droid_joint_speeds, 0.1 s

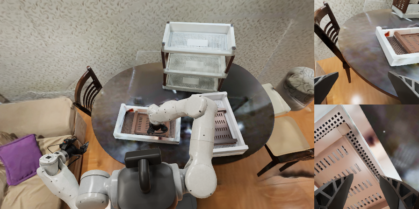R joints 22 -75 -53 -94 -49 -37 12, 424 -52 122, 10 7 -99, -72 70 -3, 41. L joints 103 -73 -140 -113 17 37 -83, 347 401 199, 74 -33 -59, -39 -92 3, 80. Camera -152 -41 1256, 56 -4 -82, -10 -99 -2

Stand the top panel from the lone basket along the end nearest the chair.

[0.03, 0.22, -0.06, -0.14, 0.93, 0.48, 0.78, 0.49, 0.00, 0.00, 0.00, 0.00, 0.00, 0.00, 0.00, 0.00]
